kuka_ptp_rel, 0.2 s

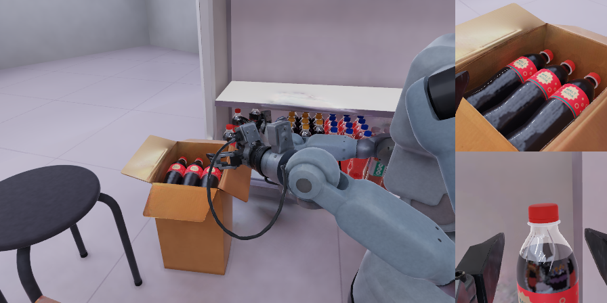R joints -45 90 15 64 1 15 27, 725 -188 231, 97 -22 9, -22 -98 0, 56. L joints 100 -63 -74 -134 -38 35 25, 422 340 396, 93 -24 -28, -25 -97 -1, 101. Camera 7 821 769, 55 -66 -51, -77 -64 0

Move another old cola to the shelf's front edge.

R: PTP_REL {A1 0.22, A2 0.11, A3 0.13, A4 -0.30, A5 -0.11, A6 0.13, A7 -0.06}
R: GRIP(56.4)
